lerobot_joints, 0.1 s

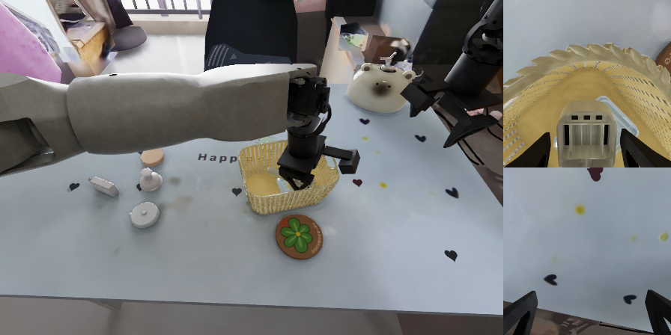R joints -88 -66 80 109 2 -26 99, 527 -294 162, 0 0 -100, 96 28 0, 89. L joints 87 31 -94 -105 12 46 75, 486 -51 47, -7 -13 -99, -89 46 0, 56. Torso joints -555. Base. Head 0 51. Camera 159 62 492, 63 0 -78, 0 -100 0
{"right_j1.pos": -88.4, "right_j2.pos": -66.1, "right_j3.pos": 79.8, "right_j4.pos": 108.9, "right_j5.pos": 2.4, "right_j6.pos": -26.2, "right_j7.pos": 99.3, "right_grip.pos": 99, "left_j1.pos": 87.3, "left_j2.pos": 30.7, "left_j3.pos": -93.5, "left_j4.pos": -105.3, "left_j5.pos": 12.2, "left_j6.pos": 45.9, "left_j7.pos": 75.3, "left_grip.pos": 62, "t1.pos": -555.0, "forward.pos": 0.0, "left.pos": 0.0, "turn_left.pos": 0.0, "pan.pos": 0.0, "tilt.pos": 51.2}

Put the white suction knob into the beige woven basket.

{"right_j1.pos": -88.4, "right_j2.pos": -66.1, "right_j3.pos": 79.8, "right_j4.pos": 108.9, "right_j5.pos": 2.4, "right_j6.pos": -26.2, "right_j7.pos": 99.3, "right_grip.pos": 99, "left_j1.pos": 87.3, "left_j2.pos": 30.7, "left_j3.pos": -93.5, "left_j4.pos": -105.3, "left_j5.pos": 12.2, "left_j6.pos": 45.9, "left_j7.pos": 75.3, "left_grip.pos": 63, "t1.pos": -555.0, "forward.pos": 0.0, "left.pos": 0.0, "turn_left.pos": 0.0, "pan.pos": 0.0, "tilt.pos": 51.2}
